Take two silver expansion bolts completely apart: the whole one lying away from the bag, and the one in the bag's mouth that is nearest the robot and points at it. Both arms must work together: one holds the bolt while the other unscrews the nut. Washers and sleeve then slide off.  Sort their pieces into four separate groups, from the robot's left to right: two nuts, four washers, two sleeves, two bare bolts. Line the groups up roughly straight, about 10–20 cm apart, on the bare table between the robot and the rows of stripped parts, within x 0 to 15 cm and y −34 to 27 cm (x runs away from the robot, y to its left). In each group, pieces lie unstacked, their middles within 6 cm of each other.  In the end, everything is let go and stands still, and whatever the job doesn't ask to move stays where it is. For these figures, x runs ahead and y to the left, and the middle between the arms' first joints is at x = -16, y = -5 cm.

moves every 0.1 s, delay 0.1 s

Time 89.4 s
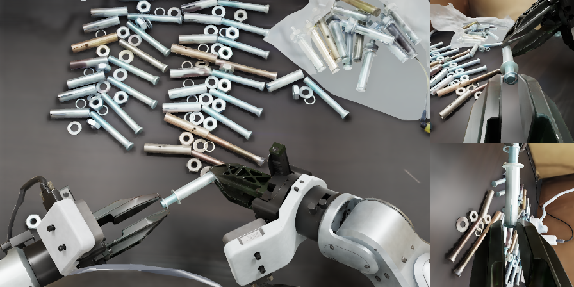C572 R501671300424547544478417551010e555650238 L489668291586514550550499414012e426648230

R503502500
R497501495
R496501496
R497501497
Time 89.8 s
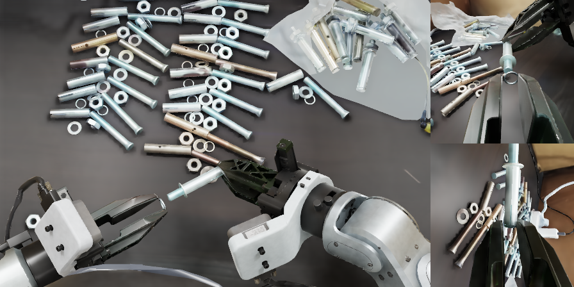C572 R503671301426548546478417552010e556650237 L488669291585515550551499414012e426648230

R498501498
R498501499
hold
hold
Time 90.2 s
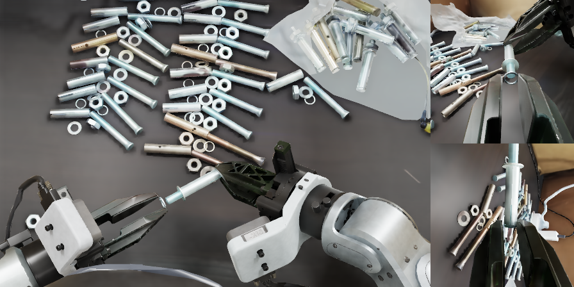C572 R502671301425548546478417551010e556650237 L488668291585514550551499414012e426648230

L494501496499500501500
L487502493499500503500
L485510496495500509500
L487515501493500513500
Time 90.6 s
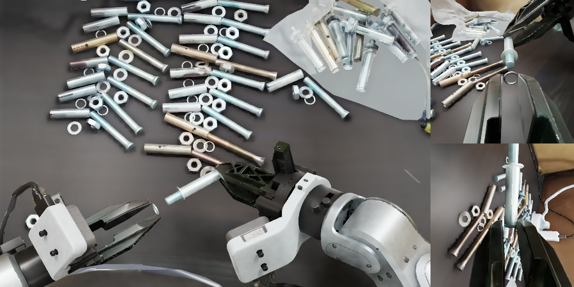C572 R502671301425548545478417551010e555650237 L486670290585518550551499414012e424646229

L489523503490499517500
L489526503489498518500
L490527502489498519500
L491526500489499518500
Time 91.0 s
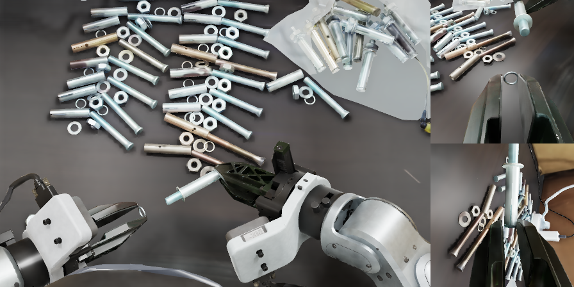C572 R502671301425548545478417552010e555650237 L482677291579538548552500414012e421643232

L493519499492499513500
L494517499493499510500
L494515499494499509500
L494514500495500509500
